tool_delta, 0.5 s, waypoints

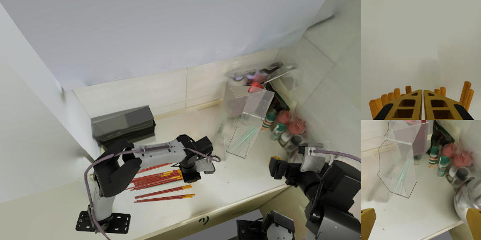R 353 595 253, 5 54 84, 100 1 -6, 94. L 52 846 281, 16 98 -13, 21 -16 -97, 0. Camera 875, 0 83 56, 100 0 0

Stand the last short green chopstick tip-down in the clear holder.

R499501500499498500500 L483496530500490498500
